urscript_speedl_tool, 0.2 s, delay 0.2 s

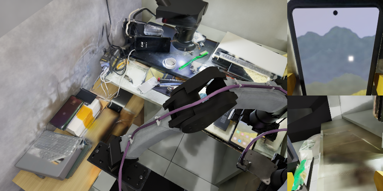R 325 584 99, 7 99 12, 63 -14 77, 93. L 371 657 305, 10 98 18, 84 2 -54, 91. Camera 868, 0 83 55, 100 0 0

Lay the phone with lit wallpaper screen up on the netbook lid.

speedl(in_tool([0.000, 0.000, 0.000, 0.00, 0.00, 0.00]), a=5) # right
rq_move(0) # right
speedl(in_tool([0.030, -0.030, -0.154, -0.04, 0.13, -0.02]), a=5) # left
rq_move(2) # left
